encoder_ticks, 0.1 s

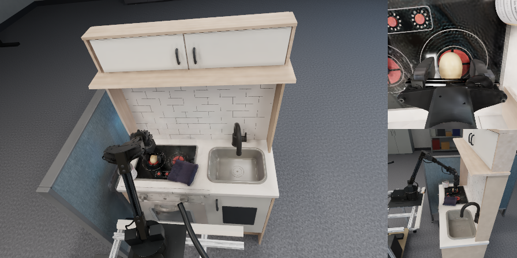R joints 15 29 8 4 51 17, 349 93 22, 0 1 -100, 7 100 1, 56. Camera -195 -256 829, 66 18 -73, 13 -98 -12
2223,2375,2135,2088,2629,2239,56

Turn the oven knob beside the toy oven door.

2224,2366,2134,2090,2633,2239,56
